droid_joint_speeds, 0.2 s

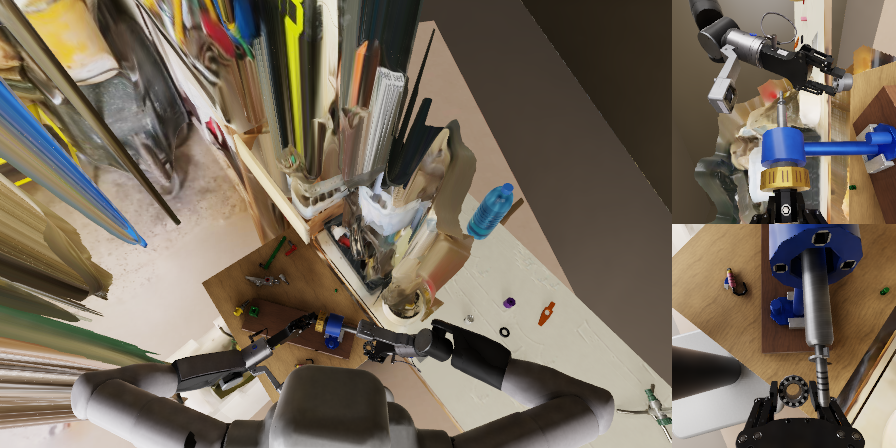R joints 58 68 -97 -124 47 34 14, 266 -88 11, 10 52 -85, 97 -25 -4, 36. L joints -45 67 110 -107 41 7 47, 318 85 98, 59 -81 -1, -1 0 -100, 24. Camera 37 12 1202, 47 2 -88, 5 -100 1

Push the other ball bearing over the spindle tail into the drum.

[-0.06, 0.27, 0.06, -0.10, 0.27, -0.23, 0.02, 1.00, 0.00, 0.00, 0.00, 0.00, 0.00, 0.00, 0.00, 1.00]
